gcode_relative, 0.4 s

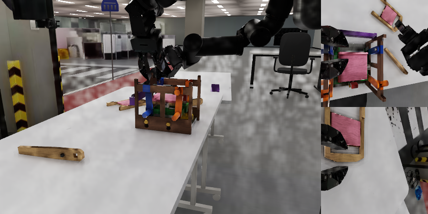R 581 -305 52, 61 -36 -71, -51 -86 0, 37. L 446 -3 182, 0 -50 -87, -100 3 -2, 26. Camera 174 842 318, 27 -92 -27, -96 -28 0

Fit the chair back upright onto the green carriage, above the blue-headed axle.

T1 G91 G1 X22.8 Y-13.5 Z-27.0 A0.2 B0.0 C-0.1 S37.4
T2 G91 G1 X0.0 Y0.0 Z0.0 A0.0 B0.0 C0.0 S26.4
